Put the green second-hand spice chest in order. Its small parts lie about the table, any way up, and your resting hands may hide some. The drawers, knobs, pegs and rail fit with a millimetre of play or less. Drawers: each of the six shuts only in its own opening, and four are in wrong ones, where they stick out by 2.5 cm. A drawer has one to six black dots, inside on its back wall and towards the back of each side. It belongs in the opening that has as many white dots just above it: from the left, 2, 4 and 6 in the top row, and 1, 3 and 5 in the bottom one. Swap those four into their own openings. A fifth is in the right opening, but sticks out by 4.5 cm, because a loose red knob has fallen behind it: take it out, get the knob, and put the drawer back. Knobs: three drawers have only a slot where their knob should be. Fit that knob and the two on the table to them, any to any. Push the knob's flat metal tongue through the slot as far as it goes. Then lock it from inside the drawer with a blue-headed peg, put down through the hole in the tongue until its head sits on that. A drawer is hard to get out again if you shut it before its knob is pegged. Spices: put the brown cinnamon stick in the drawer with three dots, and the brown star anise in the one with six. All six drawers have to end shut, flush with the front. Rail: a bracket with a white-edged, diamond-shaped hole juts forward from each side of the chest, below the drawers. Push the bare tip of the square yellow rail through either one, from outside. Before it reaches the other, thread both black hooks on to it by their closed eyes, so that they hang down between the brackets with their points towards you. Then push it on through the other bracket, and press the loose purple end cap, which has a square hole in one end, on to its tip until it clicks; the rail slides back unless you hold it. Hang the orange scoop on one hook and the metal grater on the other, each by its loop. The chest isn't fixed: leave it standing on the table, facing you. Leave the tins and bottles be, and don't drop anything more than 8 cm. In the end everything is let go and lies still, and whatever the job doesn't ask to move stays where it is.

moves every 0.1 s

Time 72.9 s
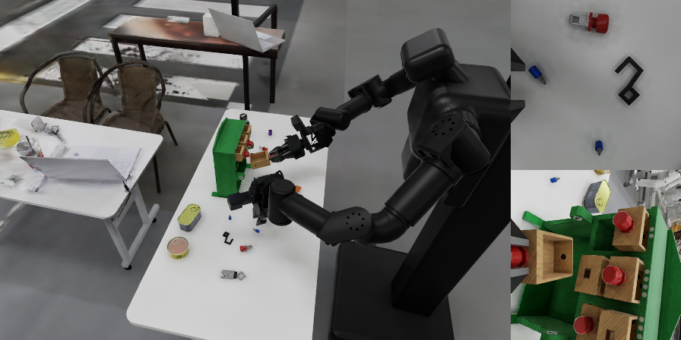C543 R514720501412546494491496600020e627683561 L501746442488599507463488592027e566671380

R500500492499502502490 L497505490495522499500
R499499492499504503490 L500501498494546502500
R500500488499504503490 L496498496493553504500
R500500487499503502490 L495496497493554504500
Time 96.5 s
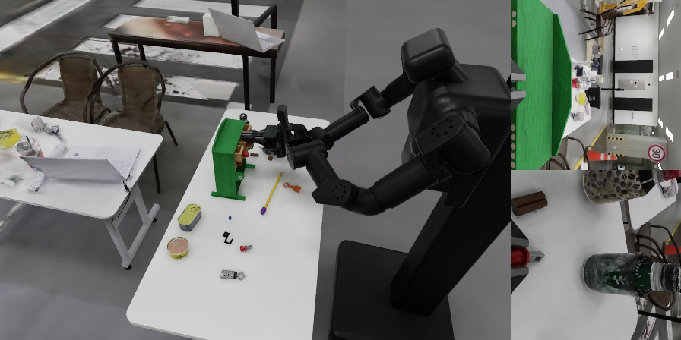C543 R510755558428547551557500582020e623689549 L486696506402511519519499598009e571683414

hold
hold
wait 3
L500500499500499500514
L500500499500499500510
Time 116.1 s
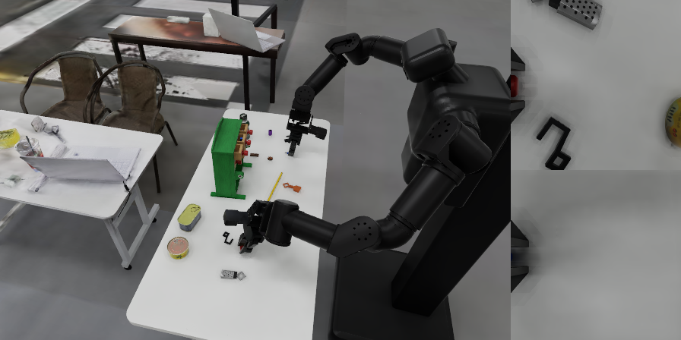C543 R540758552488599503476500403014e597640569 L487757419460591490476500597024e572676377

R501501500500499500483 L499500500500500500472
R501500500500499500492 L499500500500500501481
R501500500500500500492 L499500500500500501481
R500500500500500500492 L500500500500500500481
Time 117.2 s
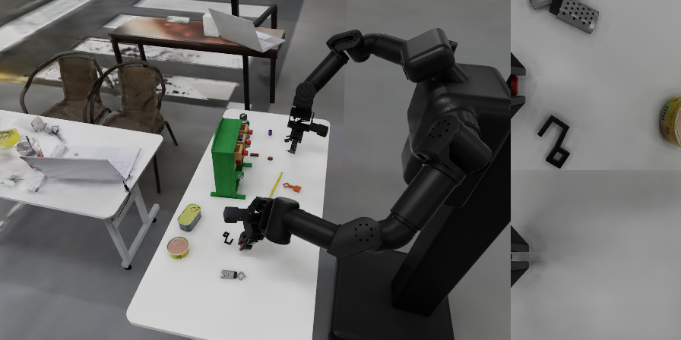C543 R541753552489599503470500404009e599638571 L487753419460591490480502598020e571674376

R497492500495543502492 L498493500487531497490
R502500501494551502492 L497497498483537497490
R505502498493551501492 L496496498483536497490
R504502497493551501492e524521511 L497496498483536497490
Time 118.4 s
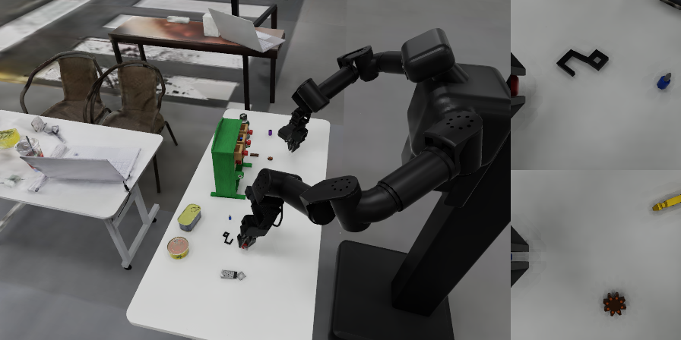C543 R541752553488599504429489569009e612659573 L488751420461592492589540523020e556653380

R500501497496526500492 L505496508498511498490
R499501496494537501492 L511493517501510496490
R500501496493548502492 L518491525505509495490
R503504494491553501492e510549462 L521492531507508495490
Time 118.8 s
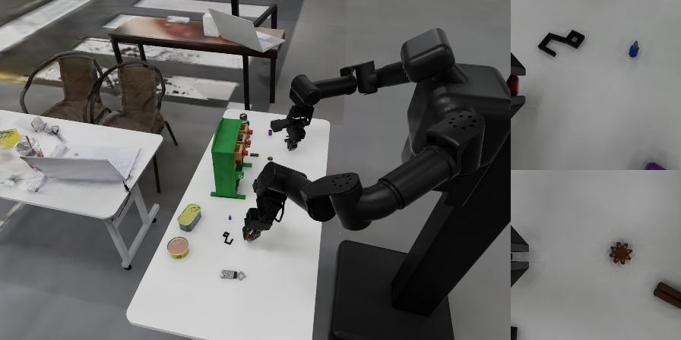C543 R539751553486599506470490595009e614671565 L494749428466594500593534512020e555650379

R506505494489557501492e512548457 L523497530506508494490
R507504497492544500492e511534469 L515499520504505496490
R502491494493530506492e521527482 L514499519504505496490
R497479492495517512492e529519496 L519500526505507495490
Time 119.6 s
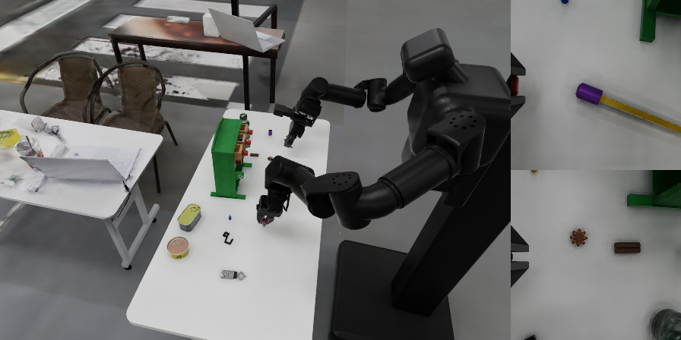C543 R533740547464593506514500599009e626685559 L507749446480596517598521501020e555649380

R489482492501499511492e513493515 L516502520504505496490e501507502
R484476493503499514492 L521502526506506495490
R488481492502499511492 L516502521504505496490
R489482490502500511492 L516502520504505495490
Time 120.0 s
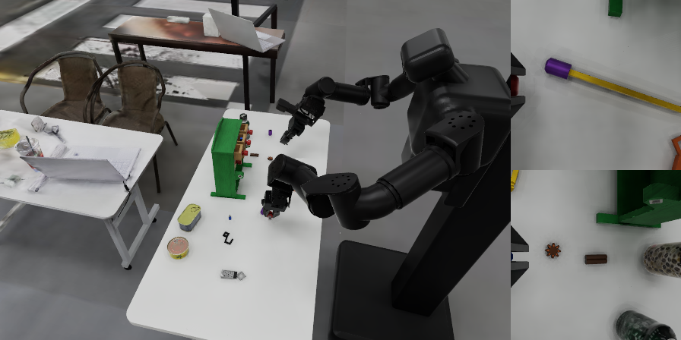C543 R528732544449586508514499599009e630684562 L513749454487596524599515495020e555651381

R484476490502500514492 L520502525505507494490
R488481489500499511492 L515502519504505496490
R488482490501499511492 L515503519504505496490
R483477489502500515492 L519503524505506495490
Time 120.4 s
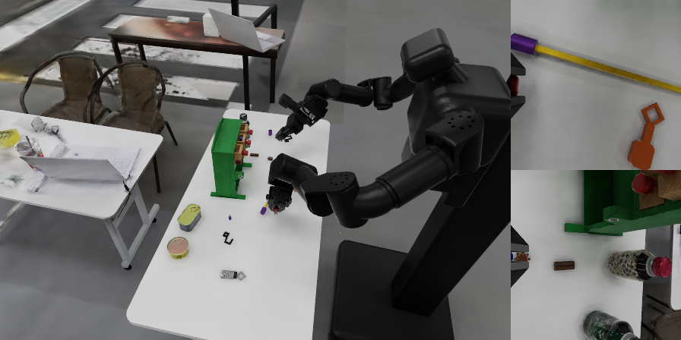C543 R521723540434575510514499599009e633685561 L520750462496595531599508488020e554652383

R488482489501499511492 L515502520504505497490
R489483489501499510492 L515502519504505496490
R483476488502500514492 L519503524505506495490
R488482488501499511492 L515503520504505496490e502510507
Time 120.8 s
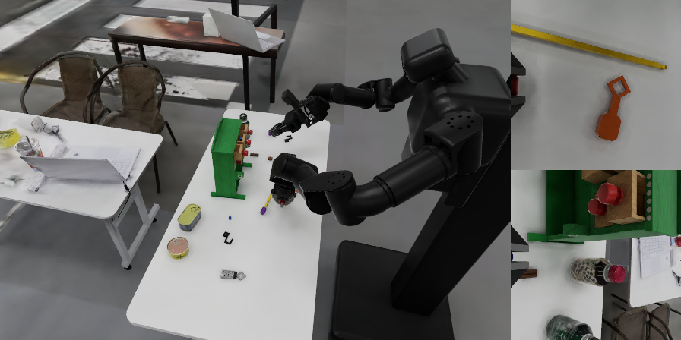C543 R516715537423563512514499599009e634686560 L526750470503593536598504482020e554654386

R488483487501499511492 L515503519504505496490e503511507
R483477488502500514492 L518503525505506495490
R488482487501499510492 L516502520504505496490
R487483487501499511492 L506506508
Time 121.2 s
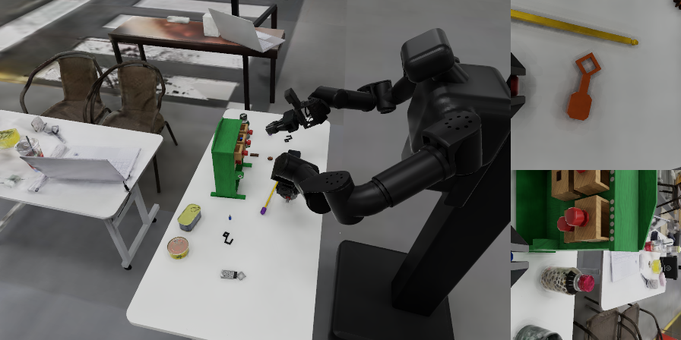C543 R510707533413548513514499599009e634688558 L532752478511591541597499474020e555658390

R482476487501499515492 L499511500
R488484488500499510492 L500510501
R489486490501500509492 L501507500
R486482491502500511492 L501505501
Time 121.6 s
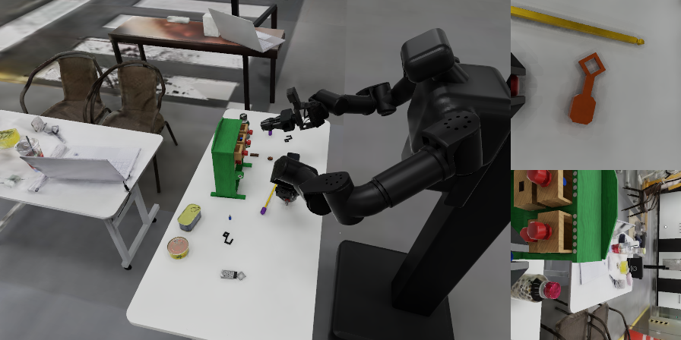C543 R505701529407535513514499599009e634689556 L532755478511591541597499475020e555659391

R486482488501499511492 L501505500
R491490493500500506492 L501503500
R493492495500500505492
R492490496501500506492 L500501501
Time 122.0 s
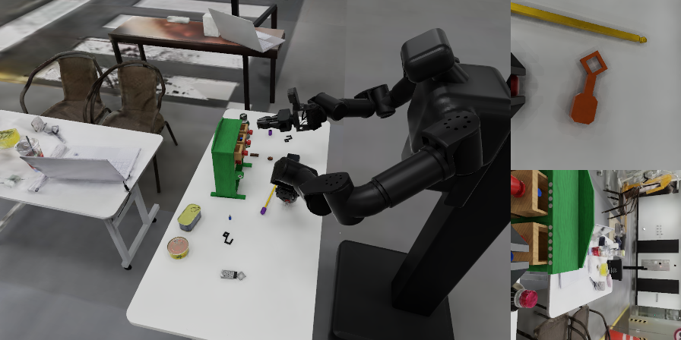C543 R501695526404524513514500599009e632690554 L532756478512591541597499475020e556660391

R493491495501499506492
R494492495500499504492
R495493497500500503492 L500501500
R494492497500500504492
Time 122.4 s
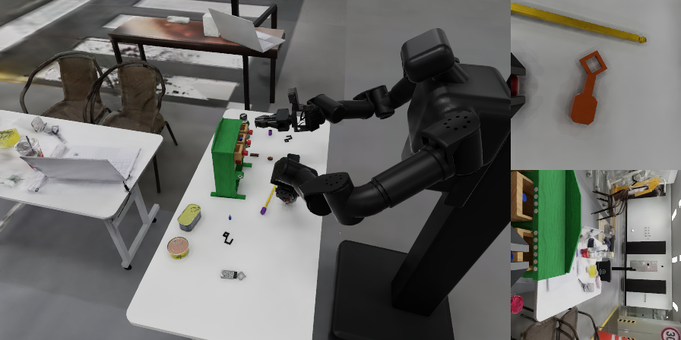C543 R498692524402517513513500599009e631690553 L532756478511591541597499474020e556660391

R495493497500500504492
R495494497501500504492 L500501501
R496495497
R498498498 L500501500500500500515
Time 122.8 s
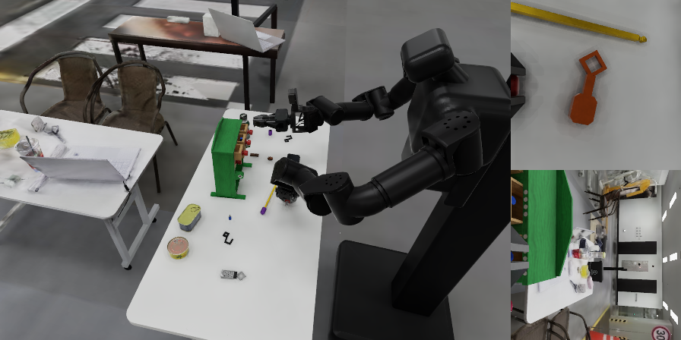C543 R497690523402513513513500599009e630691552 L532756479511591541597499474020e556660391

R499498500 L500500499500500500515
L500500499500500500513
hold
hold
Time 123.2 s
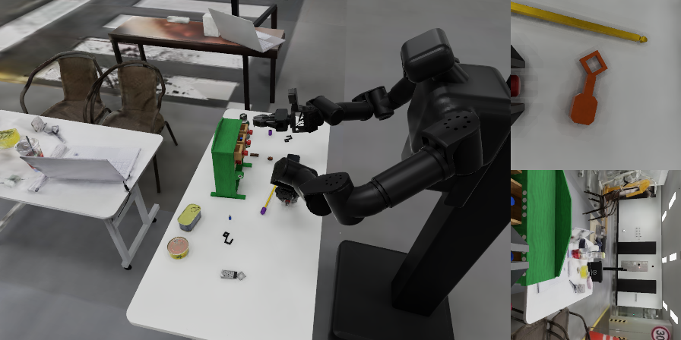C543 R497690523402512513513500599009e630691551 L532757479511591541597499474033e556660391

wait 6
R491500501500500501492
R482501502500500502492
R478500502500500503492
R480500501
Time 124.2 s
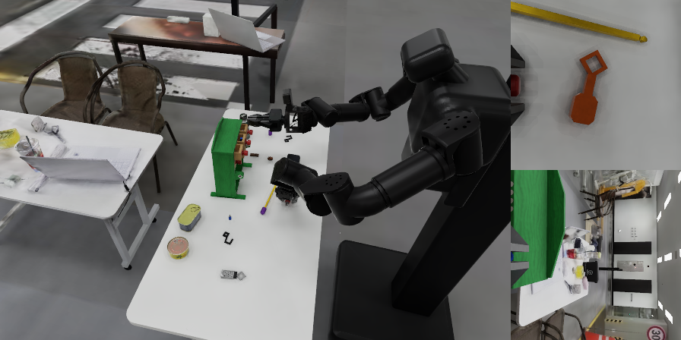C543 R490690524401510513513500599009e625690549 L532757478511591541597499474033e556660391

R486500500500500502492
R490501500
R492506500
R495504500
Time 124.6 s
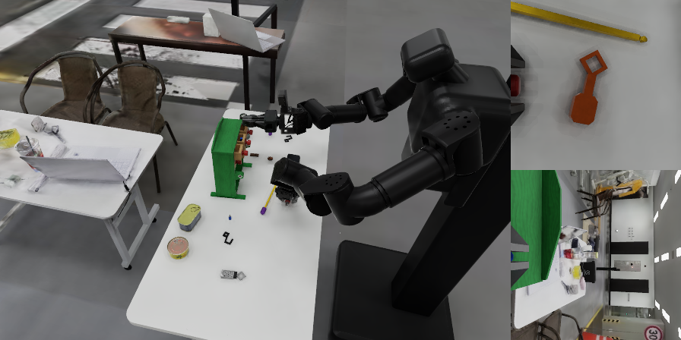C543 R486691525401508513513500599009e622690547 L532757478511591541597499474033e556660391

R498504499
R500505499
R500508499
R501509499
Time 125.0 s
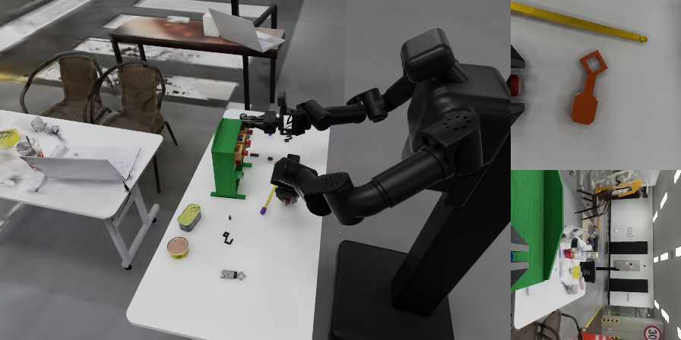C543 R485692525401508513513500599009e622690547 L532757478511591541597499474033e556660391

R501508498
R501506498
R502503498
R504502499
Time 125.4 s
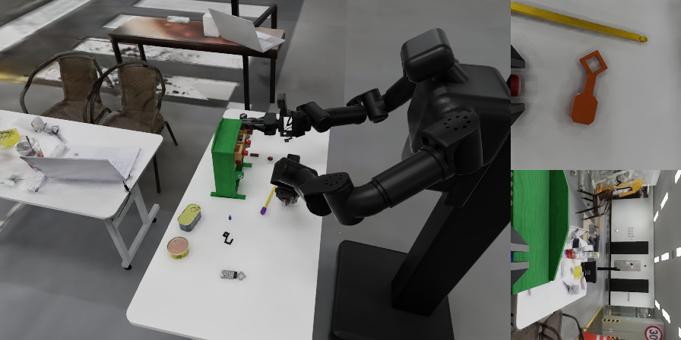C543 R486694524401508513513500599009e622691546 L532757478511591541597499474033e556660391

R504501499
R502501500
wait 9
R500501499
R500502499
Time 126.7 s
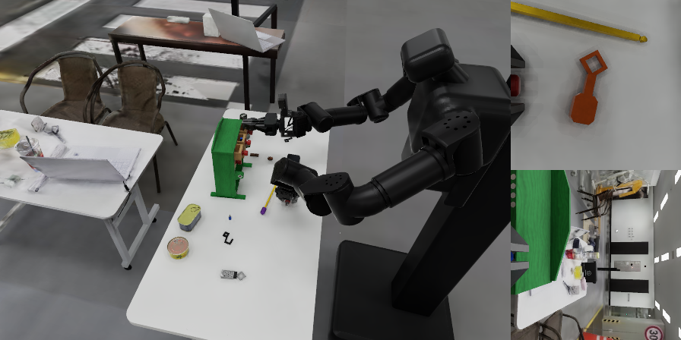C543 R486695524401508513513500599009e623691546 L532757478511591541597499474033e556660391

R500503500
R500504500
R500504500
R500504499
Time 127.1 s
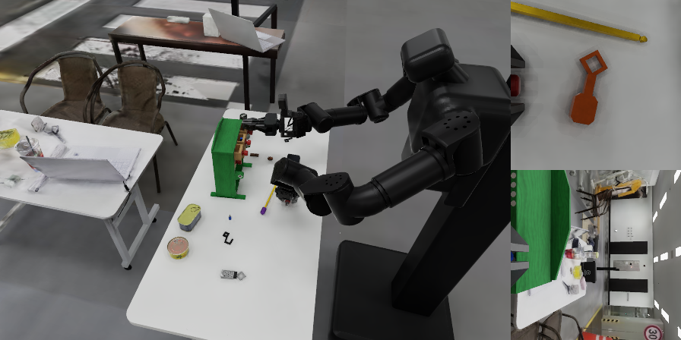C543 R486695524401508513513500599009e623691546 L532757478511591541597499474033e556660391

R501503499
hold
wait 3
R500501499500500500514
R500501499500500500511
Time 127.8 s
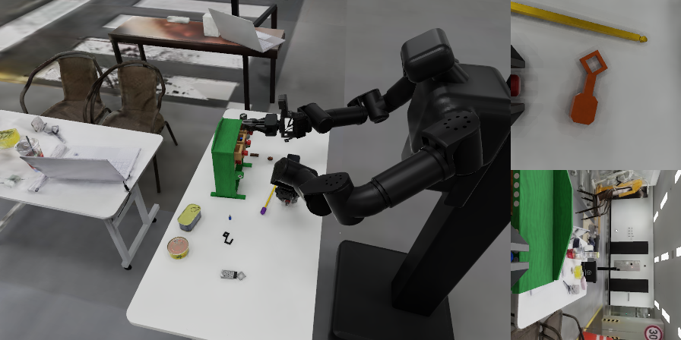C543 R487695524401508513513500599010e623691546 L532757478511591541597499474033e556660391

R500501499500500499508
hold
hold
hold
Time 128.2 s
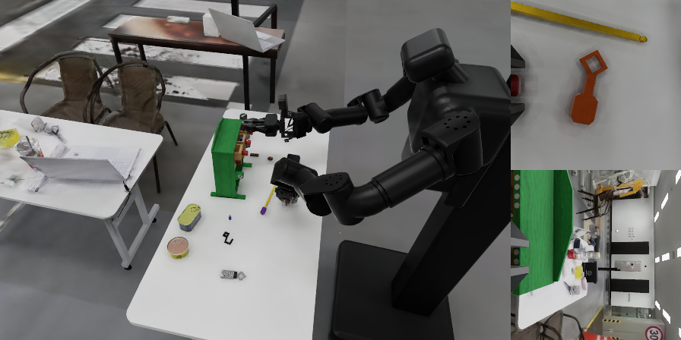C543 R487695524401508513513500599018e624691547 L532757478511591541597499474033e556660391

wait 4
R512494499 L500488501
R525487497 L500476501
R525496486500499498514 L495470493
R518507476499499495514 L492471483
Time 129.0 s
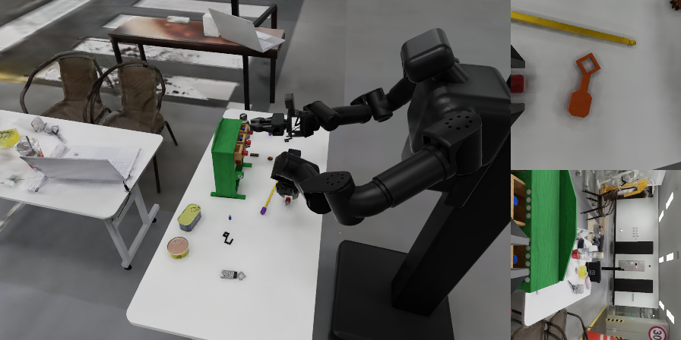C543 R494695521402512513513499599026e628692548 L532748476512591541597499474033e555656387

R514513471498499493510 L491474479
R509514470498500493500 L491477478
R504517470498500493500 L490479476
R502519467498499493500 L489481474
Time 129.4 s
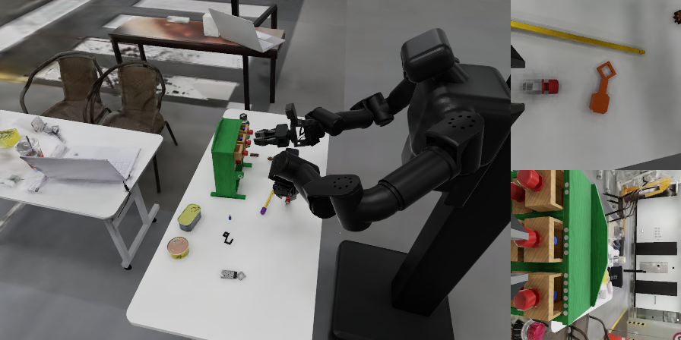C543 R498703509404524513513499599032e627694544 L529740467512591541597499474033e556650378

R500510481499500497500 L493488484
R499500493 L493489482
R498496501 L492486477
R498496501 L488485473
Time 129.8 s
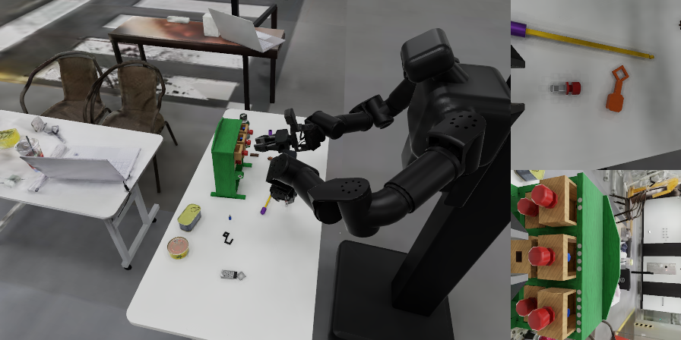C543 R498706506404526512513500599032e626694541 L525735458512591541597499474033e558646371

R498496501 L493490484e507498487
R499497501 L496493487e506500489
R499498500e497496506 L497493488
Re497496507 L495493487
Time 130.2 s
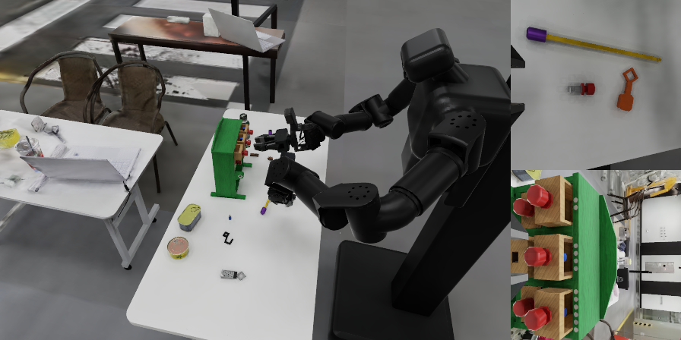C543 R498705505404526513513501599032e626694542 L524732453512591541597499474033e560645367

L495493490
L496495492
L497496493
L498496493
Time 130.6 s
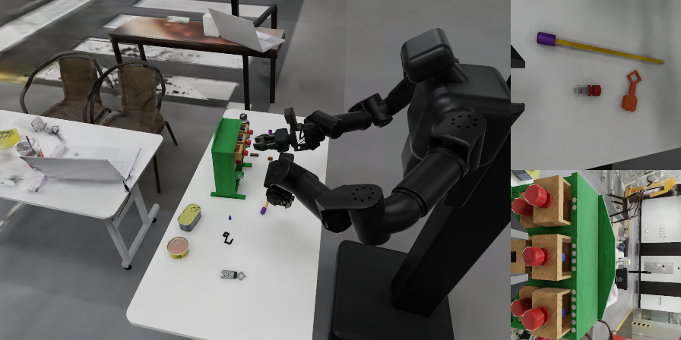C543 R498704506404525512513500599032e625694542 L522730450511591541597499474033e561644365

L498496493
L497496494
L498497495
L499499497
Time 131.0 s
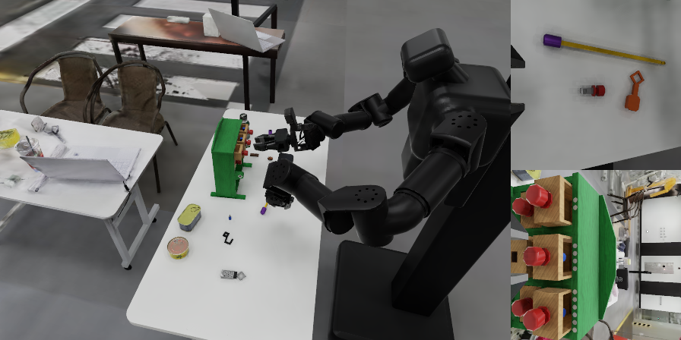C543 R498705506404525512513500599032e625693543 L521728447511591541597499474033e562643363

Re498497505
Re498497505
hold
hold
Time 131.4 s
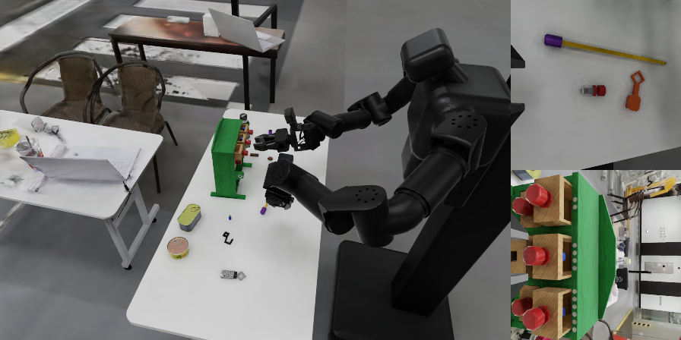C543 R498705506404525513513500599032e624693543 L521729447511591541597499474033e562643363

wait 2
R492500501
R483500502
R481498502
R484497502
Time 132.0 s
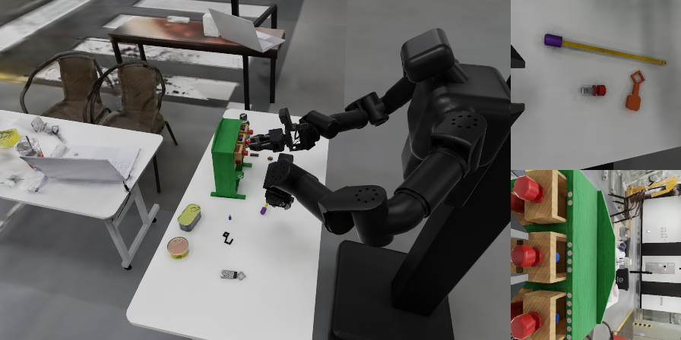C543 R492705506404526512513500599032e621692542 L521729447511591541597499474033e562643363

R490498502
R493498501
R496499500500500501495
R498498500500500501495
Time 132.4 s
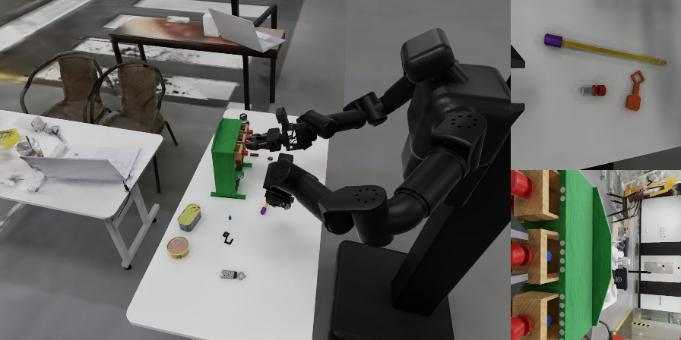C543 R490705507404525513513500599030e619691542 L521728447511591541597499474033e562643363

R499500500500500500495e498497504
R500500500500500500495e498497504
R500499501501500500495
R500499500500500500495
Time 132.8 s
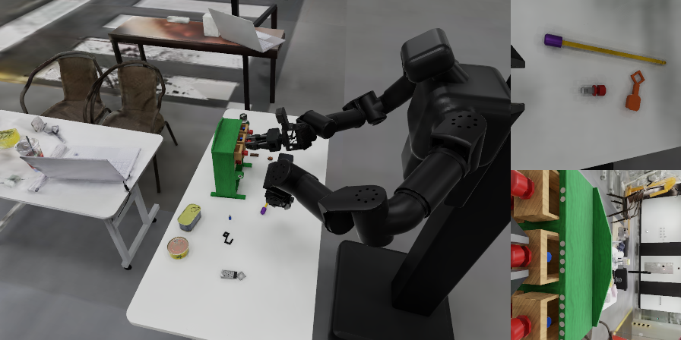C543 R490705507404525513513500599024e618691542 L521728447511591541597499474033e562643363

R500499500500500500495
R500499500500500500495
R500499500500500500495
R500500500500500500495
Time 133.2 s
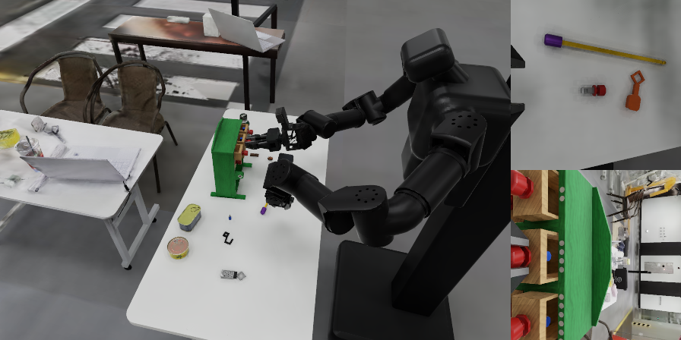C543 R490705507404525513513500599020e618691542 L521728447511591541597499474033e562643363

R500500500500500500495
R500500500500500500495
R503500499500500500509
R506499499
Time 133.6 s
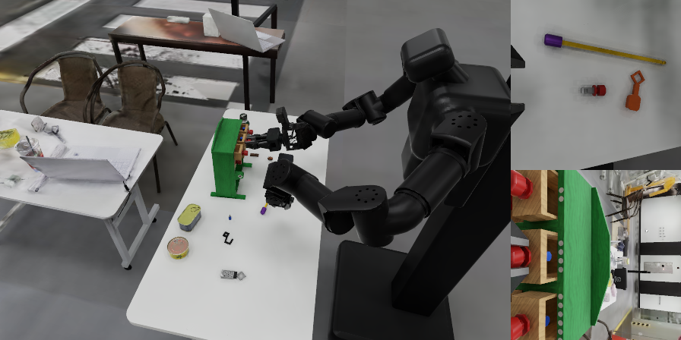C543 R490704507404525513513500599020e619691543 L521728447511591541597499474033e562643363

R509500498
R510501498
R510502498
R506503499
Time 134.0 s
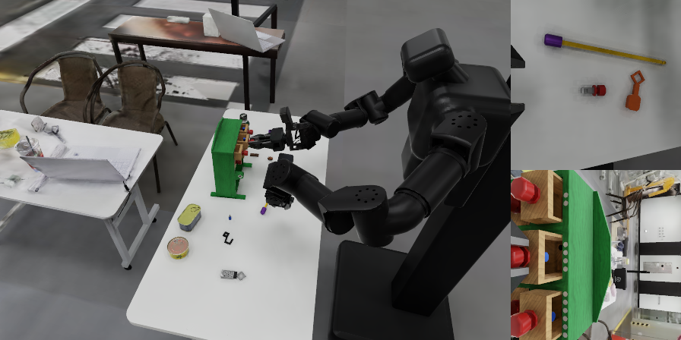C543 R494704506404525513513500599020e621691544 L521728447511591541597499474033e562643363

R506502499
R507502499
R509502499
R508502499
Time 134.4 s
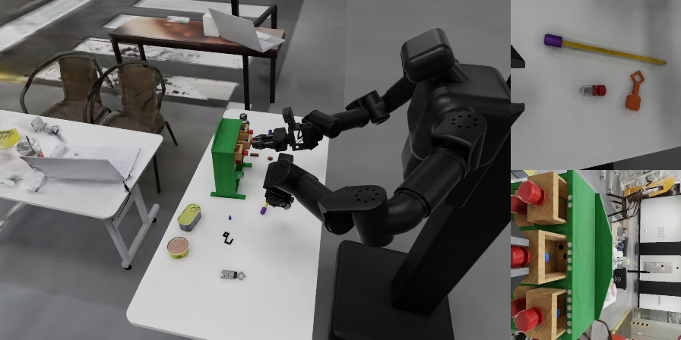C543 R496704506404525513513500599020e623692545 L521728447511591541597499474033e562643363

R505502499
R502502499
R501502499
hold
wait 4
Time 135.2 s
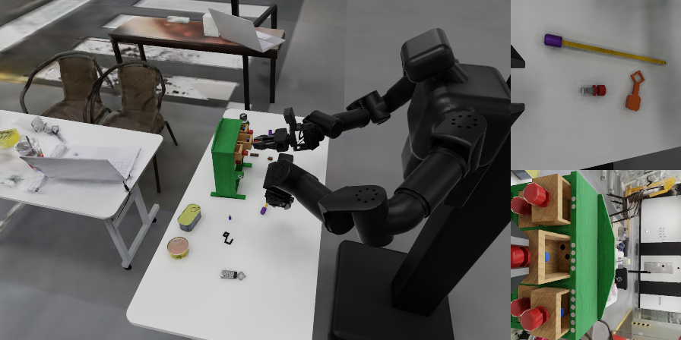C543 R497704506404525513513500599020e624692545 L521728447511591541597499474033e562643363

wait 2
R501500500500500500490
hold
R510500499
R518499498
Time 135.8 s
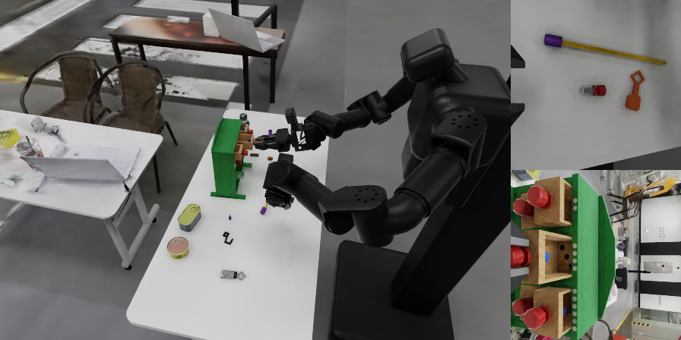C543 R499704505404525513513500599020e625692545 L521728447511591541597499474033e562643363

R523500497
R523500497
R517484498
R510467499500500501490
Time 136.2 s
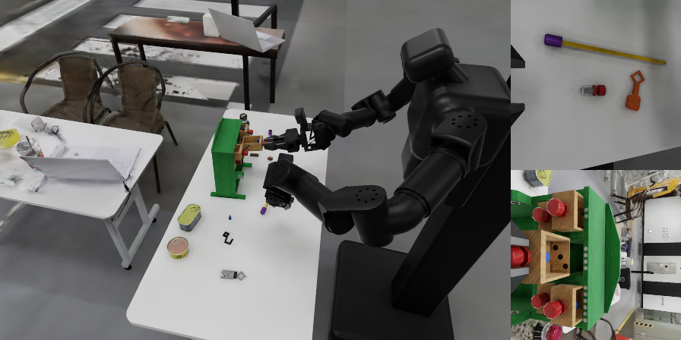C543 R507702504404526513513499599020e629692548 L521728447511591541597499474033e562643363

R493453502500500503490
R481452504500500503490
R470463506500501503490
R467475505500501503490
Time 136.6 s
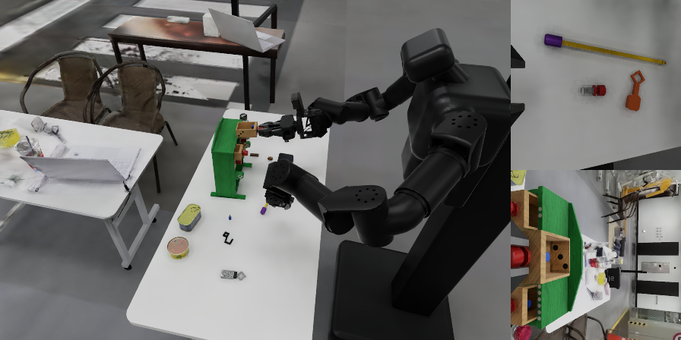C543 R502688505404524513513499599020e623690548 L521728447511591541597499474033e562643363

R471487505
R483491503
R487499503
R487505502500500501490
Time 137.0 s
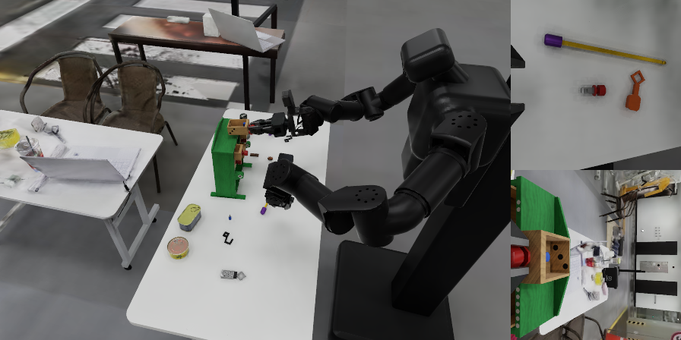C543 R493687506404523513514499599020e617688546 L521728447511591541597499474033e562643363

R487506502
R490504501
R491502501
R492501501
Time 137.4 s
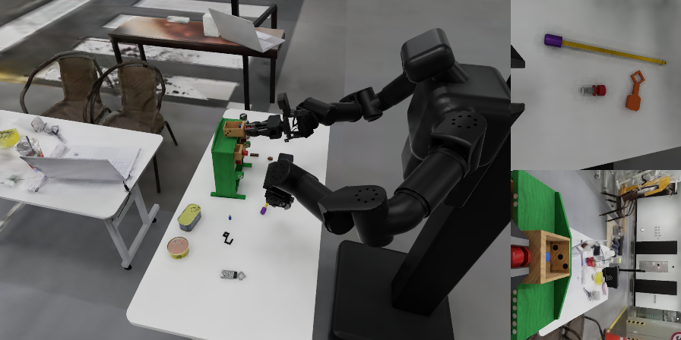C543 R489689507404523513514499599020e615688545 L521728447511591541597499474033e562643363

R493501501499500501490
R493502501
R493502501
R495500500
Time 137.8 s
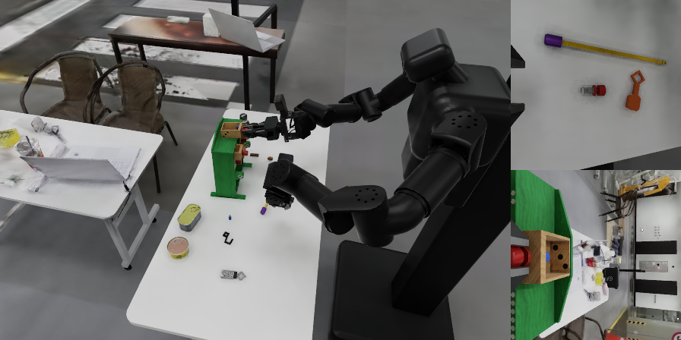C543 R487691507404523513514500599020e614688544 L521728447511591541597499474033e562643363

R497498500
R498498500e498497505
R499497500e498497505
R499497502
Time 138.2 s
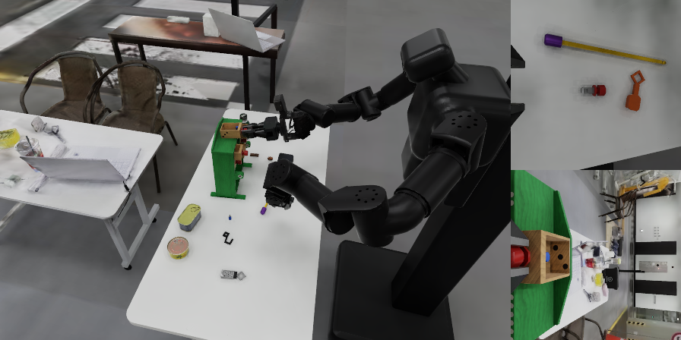C543 R487691507403523513513500599020e613687544 L521728447511591541597499474033e562643363

R499498502
R499498501
hold
hold
